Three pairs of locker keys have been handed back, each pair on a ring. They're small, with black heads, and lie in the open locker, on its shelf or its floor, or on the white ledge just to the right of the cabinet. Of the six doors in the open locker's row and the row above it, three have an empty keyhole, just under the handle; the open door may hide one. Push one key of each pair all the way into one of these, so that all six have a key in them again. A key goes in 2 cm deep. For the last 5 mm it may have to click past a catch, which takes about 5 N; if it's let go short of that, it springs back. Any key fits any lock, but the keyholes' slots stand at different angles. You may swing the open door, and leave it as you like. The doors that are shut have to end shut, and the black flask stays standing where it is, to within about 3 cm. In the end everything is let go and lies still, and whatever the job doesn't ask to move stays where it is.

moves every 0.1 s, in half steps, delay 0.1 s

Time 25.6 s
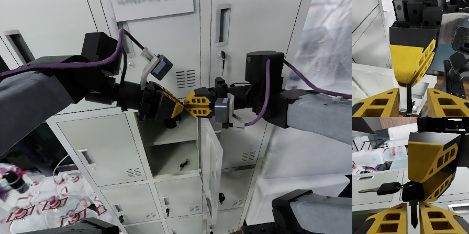C534 R502547337400504494496401514007 L501547335589540520525493403022

L501496506
L501496506
L501498504
hold
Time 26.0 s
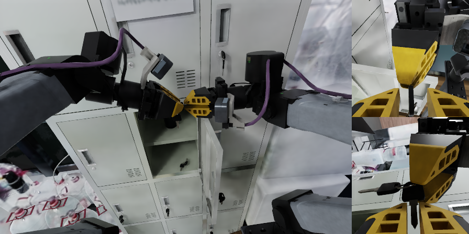C534 R502547337400504494496401514007 L501546335589540521526493404022

hold
hold
hold
hold
L500500500500500500477
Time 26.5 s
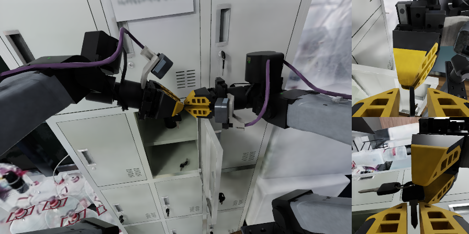C534 R502548337400504494496401514007 L501546335589540521526493404022

L500500500500500500477
L500500500500500500494
hold
hold
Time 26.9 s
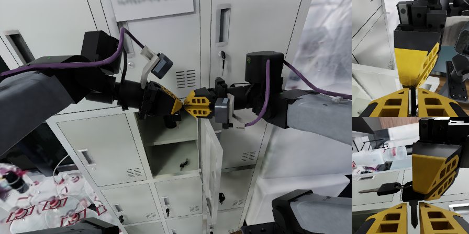C534 R502548337400504494496401514007 L501546336589540522526494404004

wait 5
R502500500500500500519 L498500498
R502500500500500500519
R526502502496504501521 L468498498500494502497
R550506503492510503508 L437496499501488504497
R563504501489512505500 L420494495503486505497
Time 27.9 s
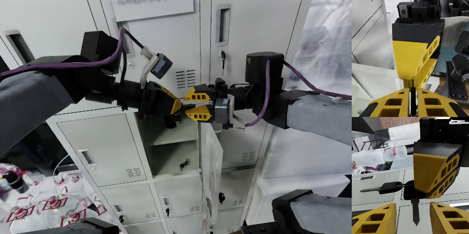C534 R504549338400504496496401516030 L499547337589540523528493404003

R559498498487514508500 L414482492507482507497
R548494501486514510500 L419470487513482510497
R541492508486514512500 L425466486513482510497
R541488514486516512500 L425470486512480512497
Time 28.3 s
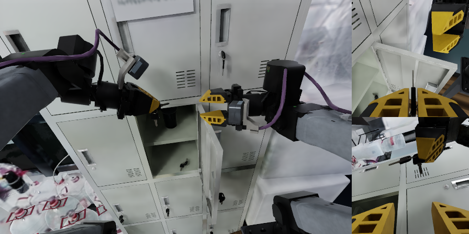C534 R513552341400501508501404527032 L485546341582543537543495410003

R542486516488520512500 L423474485510478514497
R539484513490518511500 L431476486510480514497
R542484514490520511500 L431478490508478513497
R544486514488522511500 L428480494508476513497
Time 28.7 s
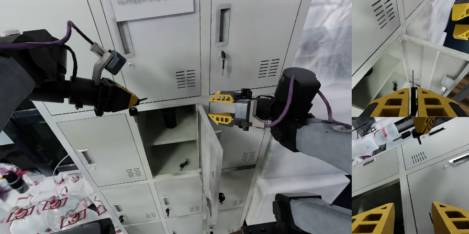C534 R520554345402497520511409539032 L470543343571546553558504419003

R542490514489520509500 L434484497507478511497
R544492516486522510500 L432484499504476513497
R550496519486524510500 L429484502504474513497
R546498516486522510500 L435484501504476513497
